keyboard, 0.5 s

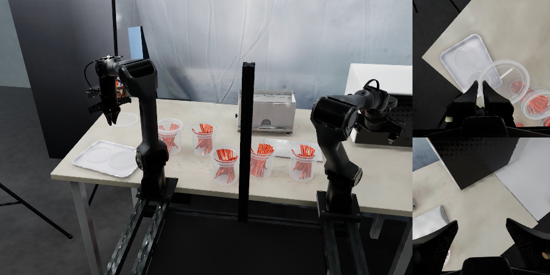R 574 644 1089, 38 81 44, 76 0 -65, 100. L -360 677 1244, -6 100 7, 79 1 61, 10. Camera 836, 0 52 86, 100 0 0

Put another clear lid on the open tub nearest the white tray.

L> d66 w21 e13 x10
